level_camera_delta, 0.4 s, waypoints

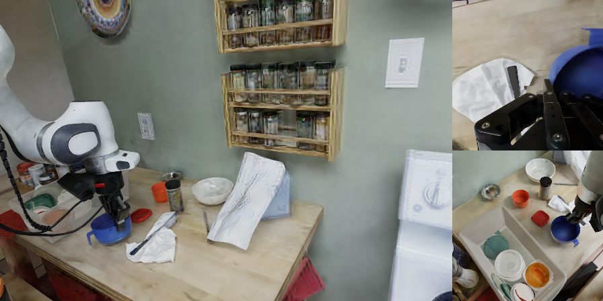R -333 450 676, 0 100 -2, -74 1 68, 4. Camera 514, -3 35 93, 100 9 0

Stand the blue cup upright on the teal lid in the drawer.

R477389530502517500496
